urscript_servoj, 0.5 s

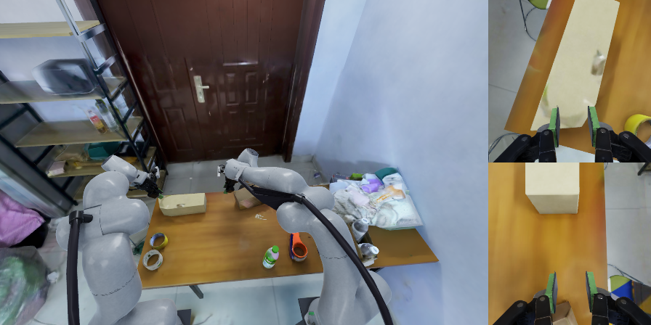R joints 23 45 5 -80 31 133 -85, 659 77 126, -1 49 -87, 100 4 1, 38. L joints 5 27 16 -100 -36 113 107, 621 455 171, 3 -46 -89, -93 -34 15, 37. Camera -97 5 1118, 70 -5 -71, -8 -100 -1
servoj([0.4045, 0.7870, 0.0886, -1.4009, 0.5427, 2.3292, -1.4880]) # right
rq_move(143) # right
servoj([0.0893, 0.4765, 0.2725, -1.7392, -0.6243, 1.9644, 1.8663]) # left
rq_move(146) # left

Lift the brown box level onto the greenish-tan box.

servoj([0.2803, 0.6952, 0.1072, -1.4948, 0.5564, 2.2319, -1.6677]) # right
rq_move(142) # right
servoj([-0.0061, 0.3480, 0.2383, -1.9039, -0.6229, 2.0861, 1.7915]) # left
rq_move(161) # left
